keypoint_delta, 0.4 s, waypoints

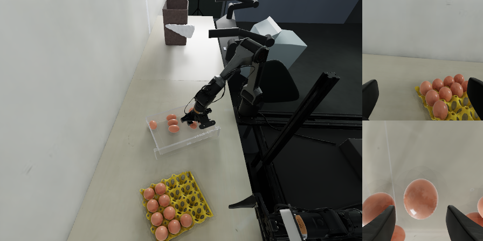R 68 674 595, -13 96 26, -90 -1 -43, 53. L 149 512 83, -99 12 -3, -4 -5 100, 98. Camera 736, 0 75 67, 100 0 0

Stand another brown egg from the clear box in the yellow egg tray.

R494532507501502488508503494 L500500500
